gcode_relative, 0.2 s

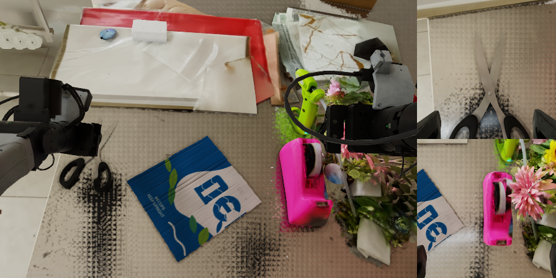R 280 -279 316, 48 0 -88, 0 -100 -1, 98. L 388 219 108, 57 -7 -82, -13 -99 -1, 72. Camera 10 -3 714, 53 -9 -84, -1 -100 9

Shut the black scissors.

T2 G91 G1 X1.6 Y-1.0 Z-3.6 A-0.3 B0.0 C-0.4 S66.1
